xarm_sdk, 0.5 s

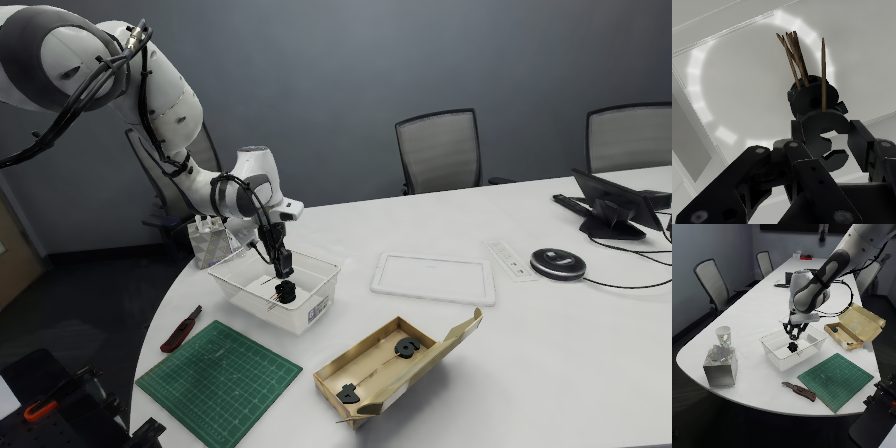R 666 64 100, 3 0 -100, 39 92 1, 39. Camera 125 -531 631, 72 52 -46, 55 -83 -9
arm.set_servo_cartesian([666.4, 64.3, 100.3, 179.5, 1.4, 157.3])
arm.set_gripper_position(375)

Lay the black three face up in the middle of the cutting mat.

arm.set_servo_cartesian([527.5, 49.4, 159.2, 180.1, 0.0, 168.8])
arm.set_gripper_position(3)
